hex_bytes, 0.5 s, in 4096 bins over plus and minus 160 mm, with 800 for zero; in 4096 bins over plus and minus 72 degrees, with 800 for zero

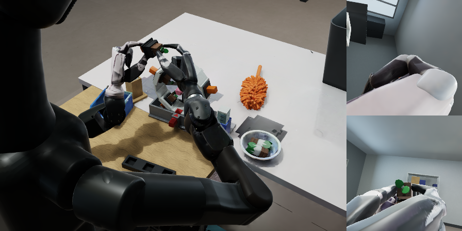R -40 468 809, -76 -54 34, 49 -15 86, 22, tips -14 91 166, -12 130 173, -20 99 121, -39 101 117, -57 106 111. L -85 491 852, 89 -40 21, -43 -90 9, 18, tips 8 103 163, 7 145 175, 24 114 117, 31 107 108, 55 106 110. Camera 834, -1 65 76, 100 2 0

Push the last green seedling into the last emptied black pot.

76F84E8397FE8027FFFFF8008008008008008008008008008008008008008008008107FE7F9800800800FFF800800800800800800800800800800800800800800800
